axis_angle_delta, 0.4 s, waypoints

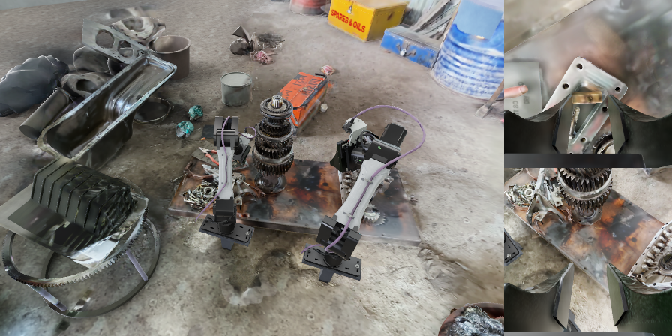R 182 -137 446, 58 68 -46, 76 -65 0, 41. L 476 325 22, 52 -17 -84, -30 -95 1, 44. Camera -552 -68 1095, 67 21 -72, 31 -95 1

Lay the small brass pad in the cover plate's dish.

right position: 0.0 0.0 0.0; rotation: 0.69 0.62 0.36 0.1; gripper: 4.2
left position: -0.5 -0.1 6.1; rotation: -0.02 1.00 0.07 0.8; gripper: 6.5
